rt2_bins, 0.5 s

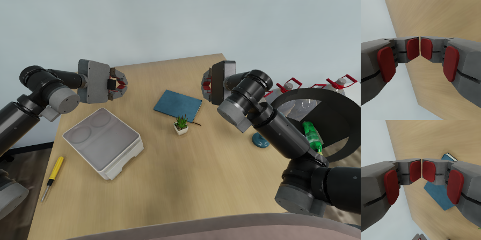R 675 -192 143, 74 8 -66, -67 9 -74, 6. L 741 183 131, 69 -29 -66, -61 25 -75, 7. Base. Head -7 52. Camera 77 -9 672, 61 -7 -79, -12 -99 0

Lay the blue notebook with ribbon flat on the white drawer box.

0 128 128 128 128 128 128 242 128 128 128 128 128 128 240 128 126 118 128 128
